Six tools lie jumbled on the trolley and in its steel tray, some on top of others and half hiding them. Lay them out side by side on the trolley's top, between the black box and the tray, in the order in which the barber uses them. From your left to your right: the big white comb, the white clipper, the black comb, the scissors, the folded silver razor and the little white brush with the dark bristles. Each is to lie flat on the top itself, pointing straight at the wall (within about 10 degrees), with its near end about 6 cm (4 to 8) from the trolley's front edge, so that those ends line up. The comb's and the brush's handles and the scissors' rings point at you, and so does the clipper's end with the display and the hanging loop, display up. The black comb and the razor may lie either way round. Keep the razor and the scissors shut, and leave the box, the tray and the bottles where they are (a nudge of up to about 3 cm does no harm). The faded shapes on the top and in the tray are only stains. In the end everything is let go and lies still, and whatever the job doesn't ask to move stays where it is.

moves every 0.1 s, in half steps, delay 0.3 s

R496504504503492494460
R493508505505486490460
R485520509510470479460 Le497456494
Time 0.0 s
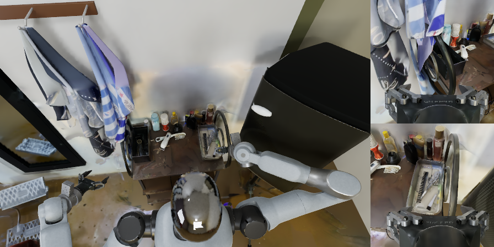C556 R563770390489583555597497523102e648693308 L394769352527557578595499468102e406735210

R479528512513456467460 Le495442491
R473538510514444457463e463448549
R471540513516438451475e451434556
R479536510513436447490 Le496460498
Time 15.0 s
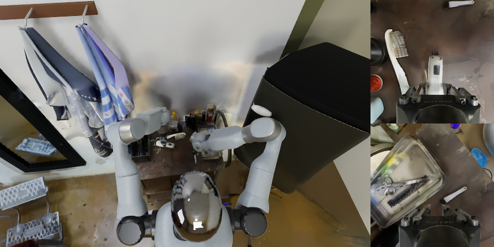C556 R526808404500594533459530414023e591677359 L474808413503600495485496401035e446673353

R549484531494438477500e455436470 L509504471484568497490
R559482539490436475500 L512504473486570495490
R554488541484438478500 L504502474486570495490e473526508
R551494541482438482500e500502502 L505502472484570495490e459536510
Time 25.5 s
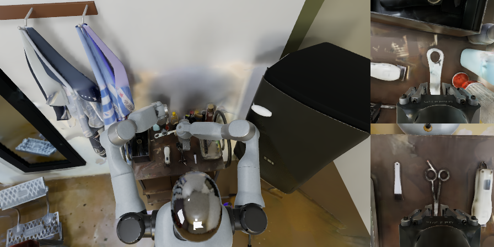C556 R498820408493600505401493487018e575698370 L471810435502599513470488595032e431685355

R549456516506478505517 L490502429503454490490e461468464
R576466529508480501512 L482504436497444488490
R591472540508486499500 L483508440493438483490
R602478545502502496500 L486504451493434483490e470488475
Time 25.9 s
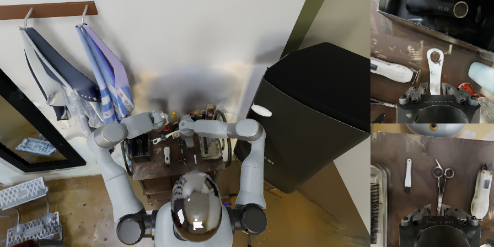C556 R505811410491599508403494475032e583696368 L468809424503598519447485583032e421680349

R606476550500514496500 L489506447493436483490e490472477
R598482553502518496500e524470482 L482502454493436491490
R590490550501520494500e509470487 L480506450490434495490
R567510536501520492500 L486504453490436503490
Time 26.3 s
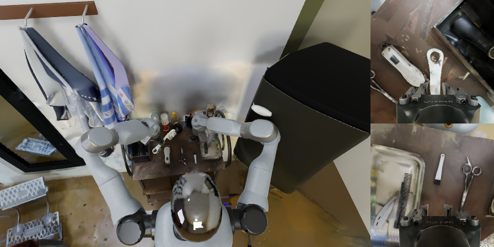C556 R523806418493599510404496473034e595692364 L465809414507598517413498549032e414678344

R548528528503520494500 L484506452489438509490
R523546510500516496500 L491514463491450513490
R510552503498514496500 L491526469493460515490
R500538498498508496500e475510512 L494538481497476510490
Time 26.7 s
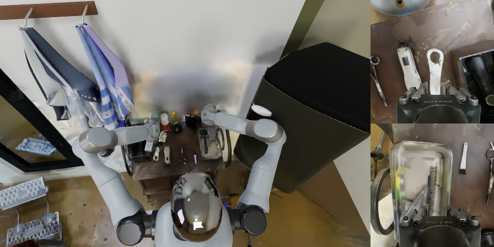C556 R537807427498599512401500487034e597691363 L462811404499599511400499502032e416675343

R502526500500506498500e481504508 L495546489497486506490
R502510502 L496540496498494504490
L500532500
L500518504
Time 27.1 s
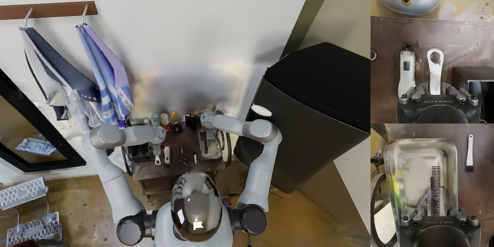C556 R538815427501599511400502494034e594694365 L460817399490599506402492482032e423675347

L500512500
L500504504
hold
hold
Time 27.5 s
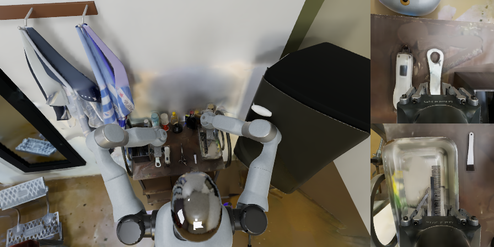C556 R538815427501599512400502495034e594693365 L460821399490599506402491482032e424678350

hold
hold
L502502500500498500514
L502500500500498500511
L500500500500500500509
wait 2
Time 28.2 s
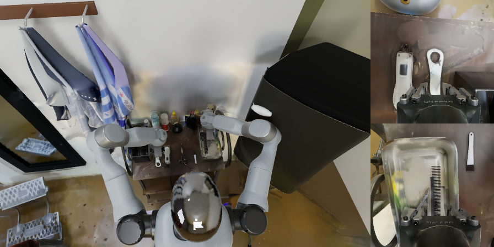C556 R538816427501599512400502495034e594693365 L460822399489599506402491481040e424679350

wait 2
R499504506 L500488500
R501510510 L500478498
R501524506 L499452492502500498500
R502532502 L498434480502498496500
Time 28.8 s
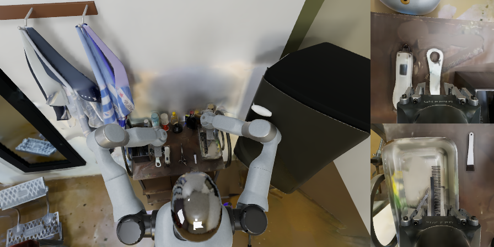C556 R538815428501599512400502495034e593694365 L460821399489599506402491481041e424677349

R500528498 L494418455505496492500
R502518500 L492414433507496491500
R500508500 L486418408509496489500
R502504498 L485420396509496485500e392478368
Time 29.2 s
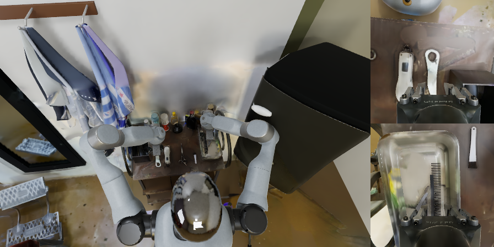C556 R538820429501599512400502495034e592696366 L459809396492599508402494479041e417671339

R500504498500498498466 L485430396507496487500e392500366
R500504498500498498465 L490438409507496487500
R500502498498498500477 L496456437505498490500
R500504496498500500477 L498474458503500494500
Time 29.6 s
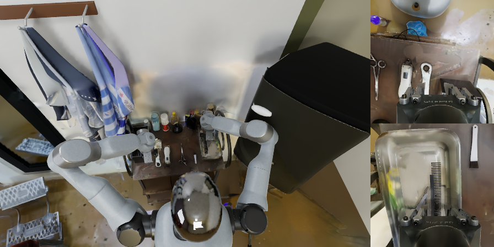C556 R538821429501599512400502495024e592697366 L456792379501599515403505475041e401664318

R502504498500500500477 L498488480
R500504496 L499498490
R500496496
R500488496
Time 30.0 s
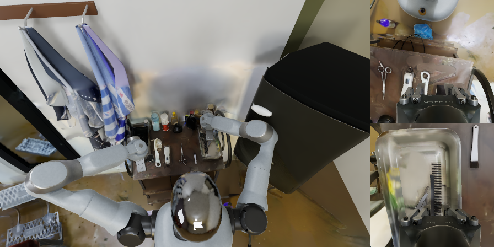C556 R538821429501599512400502494024e592697366 L455785370506598518404511474041e391666303

R500470496
R502452502
R500438504
R498434504
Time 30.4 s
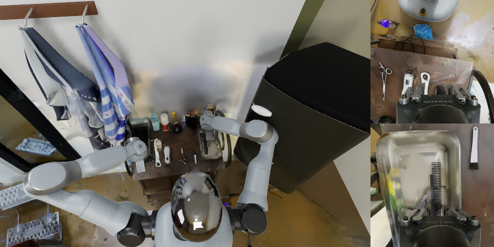C556 R538819428502599511400502494024e592695366 L455785369506598518404510474041e390666302

R498448504
R500464504
R500484500
R498490500
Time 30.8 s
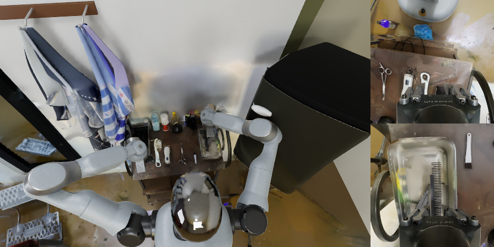C556 R538808429501599512400502494024e593690364 L455785369506598518404510474041e390666302

R498494500
R500494502
R500496502
R500496502
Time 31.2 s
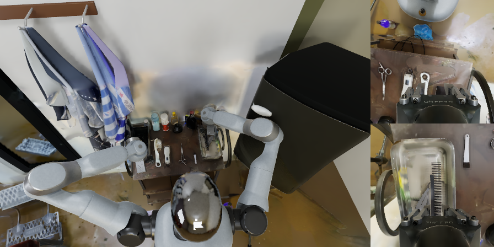C556 R539807428502599512400502494024e594689363 L455785369506598518404510474041e390666302

R500496502
hold
hold
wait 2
R488498495500498504490
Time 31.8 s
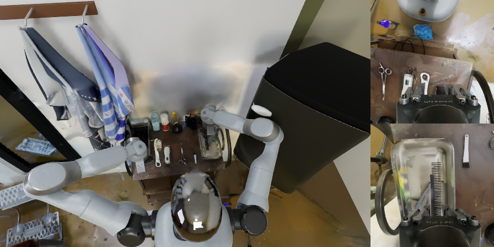C556 R538806429501599512400502494024e594689363 L455785369506598518404510474041e390666302

R477498492499496506490
R450498479499494510490
R426500469501492512490
R402504457501490510490
R390508450499492508490
R382514445497494506490
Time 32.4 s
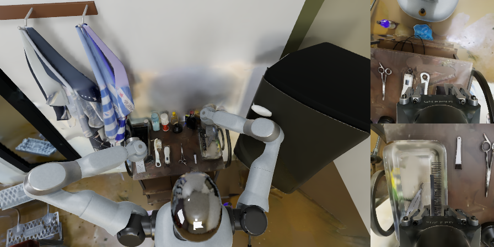C556 R530805426494599512401496491024e593689363 L455785369506598518404510474041e390666302

R386518445
R386520445
R386520447
R405530457
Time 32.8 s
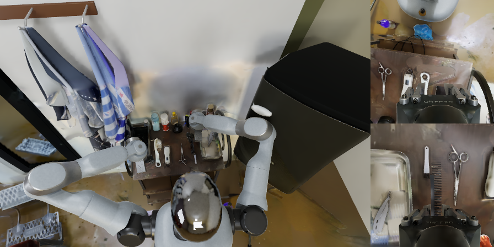C556 R508806417490599512401492488024e583689366 L455785369506598518404510474041e390666302

R423538465e454552518
R454548476e480564518
R468552481
R487544491
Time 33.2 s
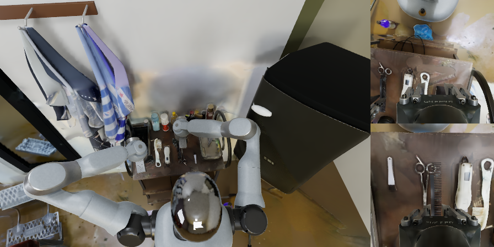C556 R489811409491599513401492487024e571694369 L455785369506598518404510474041e390666302

R495536493
R500524496e515546507
R500516496e522550506
R495510493
